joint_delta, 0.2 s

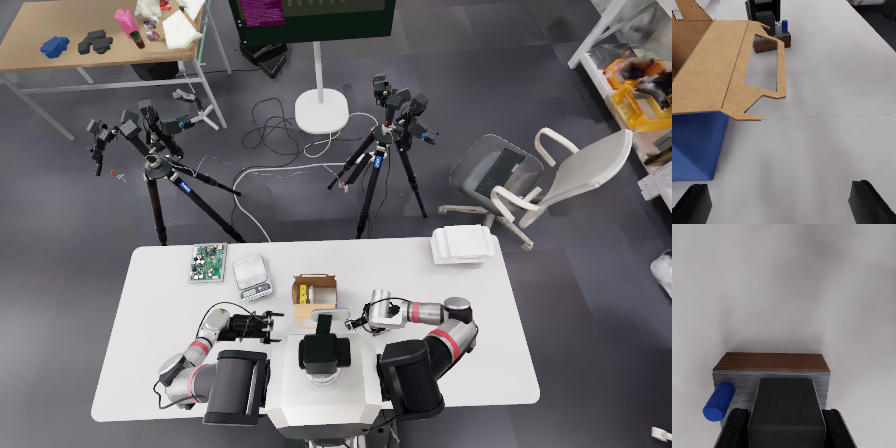R joints -46 -57 75 -115 140 -68 59, 199 -189 78, 0 0 -100, 95 30 0, 42. L joints -12 51 -32 -75 -54 -63 38, 178 198 106, -3 -88 -47, -100 3 0, 87. Camera 8 -41 1442, 42 -1 -91, -4 -100 -1

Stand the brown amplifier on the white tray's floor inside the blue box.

R484485488451481463516458 L500500500500500500500501
